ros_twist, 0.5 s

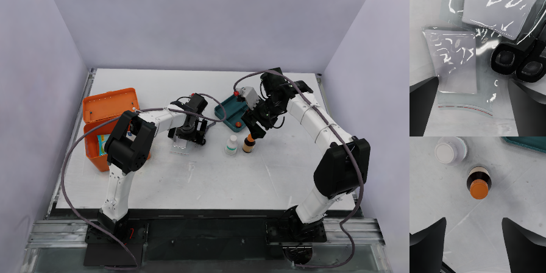R 326 -180 168, 22 34 -92, 83 -56 -1, 63. L 364 84 20, 34 1 -94, -21 -97 -8, 85. Camera -185 39 940, 52 -3 -85, -1 -100 3

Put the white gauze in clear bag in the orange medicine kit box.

right_twist: {linear: {x: 0.000, y: 0.000, z: 0.000}, angular: {x: 0.00, y: 0.00, z: 0.00}}
right_gripper: {position: 0.064}
left_twist: {linear: {x: -0.002, y: 0.025, z: -0.006}, angular: {x: -0.07, y: 0.04, z: 0.04}}
left_gripper: {position: 0.086}
